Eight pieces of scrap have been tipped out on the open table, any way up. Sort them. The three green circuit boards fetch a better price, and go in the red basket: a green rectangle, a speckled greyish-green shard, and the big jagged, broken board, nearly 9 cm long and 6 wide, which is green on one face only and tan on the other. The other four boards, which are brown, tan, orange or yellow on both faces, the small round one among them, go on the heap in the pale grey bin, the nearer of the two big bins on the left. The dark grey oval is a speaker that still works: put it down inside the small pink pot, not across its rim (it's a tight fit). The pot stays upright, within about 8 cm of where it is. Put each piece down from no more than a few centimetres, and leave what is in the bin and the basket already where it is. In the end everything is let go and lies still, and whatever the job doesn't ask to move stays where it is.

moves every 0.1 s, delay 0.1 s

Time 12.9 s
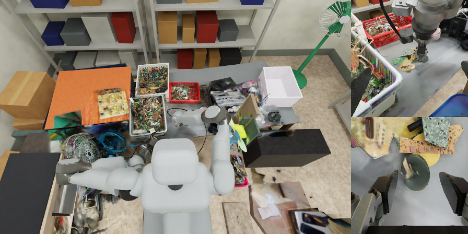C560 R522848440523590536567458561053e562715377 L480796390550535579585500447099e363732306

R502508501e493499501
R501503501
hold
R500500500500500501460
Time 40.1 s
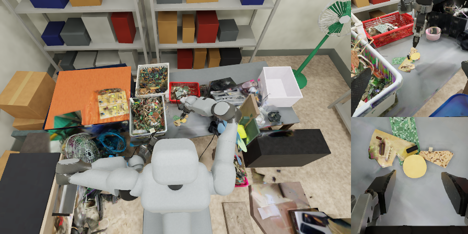C560 R519832446491598520567491574057e572702374 L480796390550535579585500447099e363732306

R500498501
hold
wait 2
R499516501498498499500
R499532502497496498500
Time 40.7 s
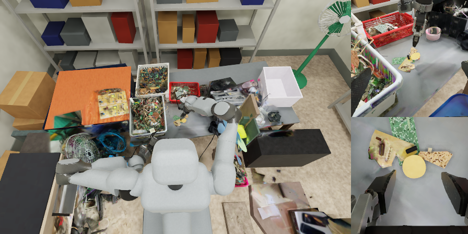C560 R519833446491598519566492575057e571705374 L480796390550535579585500447099e363732306

R501539501497497498500
R503537501497498498500
R503527503
R502521502
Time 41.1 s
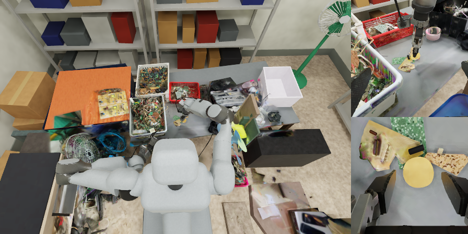C560 R519847446492599515562493578057e565713376 L480796390550535579585500447099e363732306

R502513501
R501509500
R500504500e494499501
R500502499e495498501
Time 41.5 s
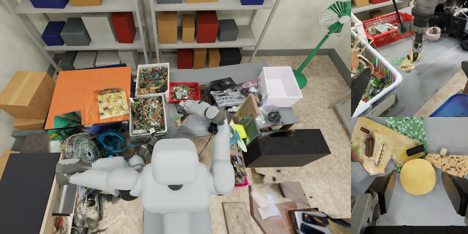C560 R519851447492599515563493578057e564717377 L480796390550535579585500447099e363732306

R501500500500500500460
R501500501500500500460
R501500500500500500460
R501500500500500500461
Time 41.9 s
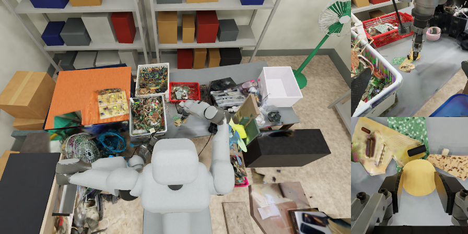C560 R519851447492599515563493578039e563716377 L480796390550535579585500447099e363732306

R501496500500500500461
R501492500500500500461
R500480500
R500471499
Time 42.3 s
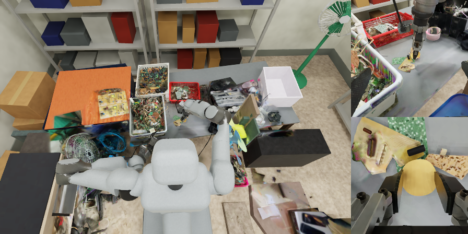C560 R519848446492599514562494578039e563713376 L480796390550535579585500447099e363732306

R499468500
R499470500e501473496
R499483499e498483498
R501494500
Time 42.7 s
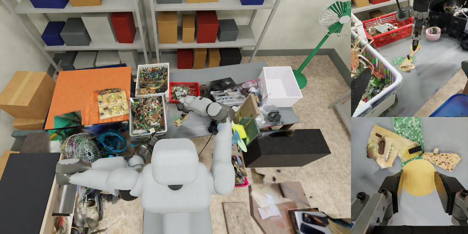C560 R518836447492599515563493578039e565705375 L480796390550535579585500447099e363732306

R501502498
hold
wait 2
R490492496502501501490
R480484493505503502490
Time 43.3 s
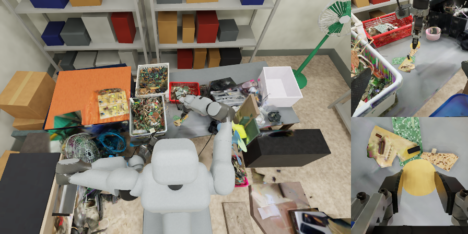C560 R518836446492598516563492577039e565702375 L480796390550535579585500447099e363732306

R462476488507501503490
R451474484508500504490
R447469481510499504490
R450465481511499503490
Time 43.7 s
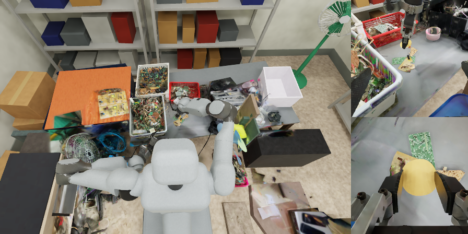C560 R501825442489595529566485574039e565696373 L480796390550535579585500447099e363732306

R450465480508502504490
R448467479506504505490
R446484479500509506490e489512505
R444500477493514508490e486530510
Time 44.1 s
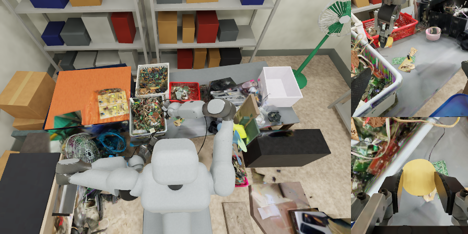C560 R481813436486591538573483566039e560693373 L480796390550535579585500447099e363732306

R451521479489515508490
R459532485489513506490
R478528494493509503490e488541507
R492520500496505501490e500535504
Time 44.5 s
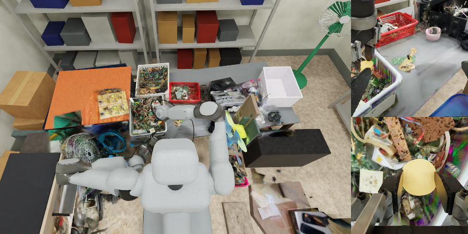C560 R465823429484595528585498553039e553705376 L480796390550535579585500447099e363732306

R497511501497503501490
R499506501
R499504501500500500514
R499503500501500500513e504512501
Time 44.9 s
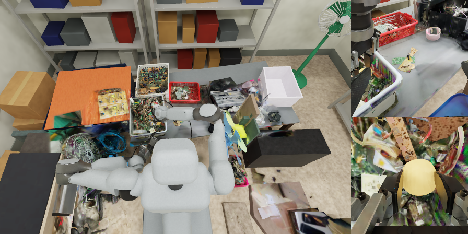C560 R464826429484595526586500551040e553712377 L480796390550535579585500447099e363732306

R500503500500500500511e505511501
R499501498
hold
hold
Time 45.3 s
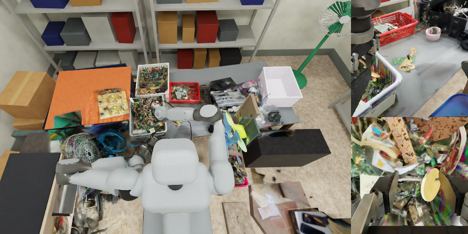C560 R464827429484595526586500551051e554714377 L480796390550535579585500447099e363732306

hold
hold
hold
hold
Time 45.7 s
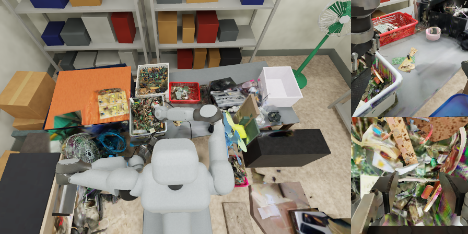C560 R464827429484595526586500551051e554714377 L480796390550535579585500447099e363732306

hold
R502492501502503499500
R504484502503507499500
R508474508503513499500
R514470515503519499500e511508500
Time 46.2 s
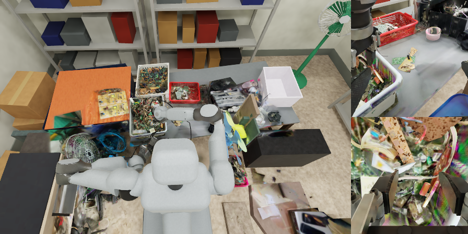C560 R467822430489595530591498541051e555714377 L480796390550535579585500447099e363732306

R520475524502525500500e512521501
R522486525499529502500
R529496529498531502500
R533500533498531502500e499532499
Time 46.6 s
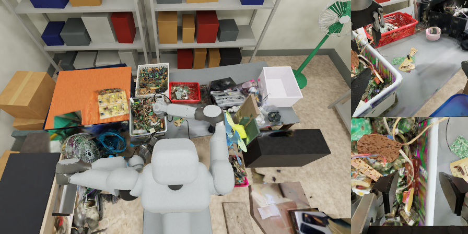C560 R477815440501595532600498502051e557720377 L480796390550535579585500447099e363732306

R538511531497531501500e500543497
R539522526496532503500
R542526524498531503500
R543526523499530503500e498531495
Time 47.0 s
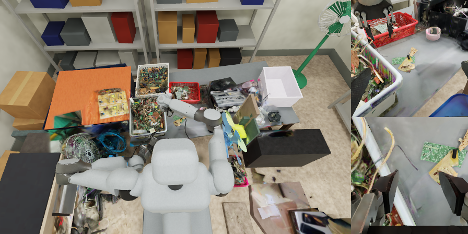C560 R493821452511596526591501458051e556732376 L480796390550535579585500447099e363732306

R546526521500531502495e499533493
R544528517501532504495
R542524517503531503500
R543520519504531503500
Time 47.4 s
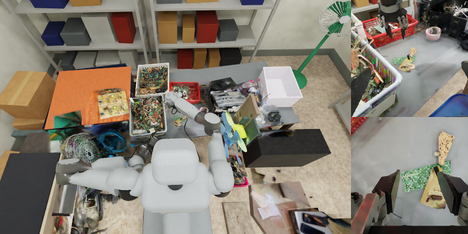C560 R512831460518596522563506422047e555741374 L480796390550535579585500447099e363732306

R536514517504526503500
R529510514503521502500e493512496
R514505507502511501500e494510497
R501504498500504502500
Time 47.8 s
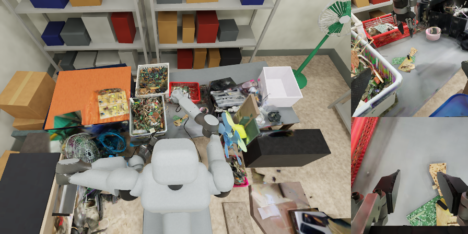C560 R524835466521595521537512408047e554745373 L480796390550535579585500447099e363732306

R499501498
hold
hold
hold
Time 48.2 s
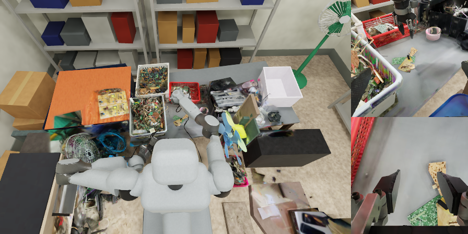C560 R524836465521596521537512408047e555747372 L480796390550535579585500447099e363732306

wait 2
R503514495502500499500
R506528489504500499500
R506536484503500500500
R504533485502499500500
R502524490
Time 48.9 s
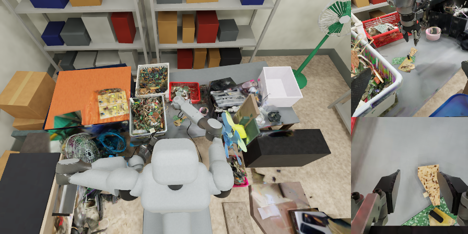C560 R527847461522594525536516408047e560753370 L480796390550535579585500447099e363732306

R502518493
R501510498
R501506500
R500503501
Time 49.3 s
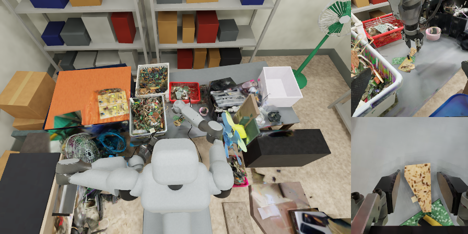C560 R527852459522594525537516408047e561756368 L480796390550535579585500447099e363732306

R499502500
R500502500500500500460
R500502500500500500460
R499502499500500500465
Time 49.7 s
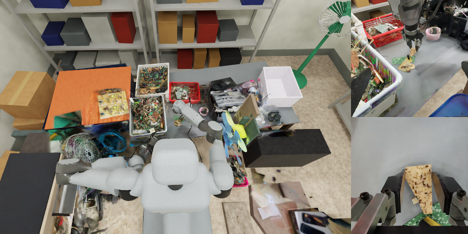C560 R528852459522594525536516408031e561756368 L480796390550535579585500447099e363732306

R499501500500500500470
R499497499500500500470
R499493498500500500470
R497480504499499500490
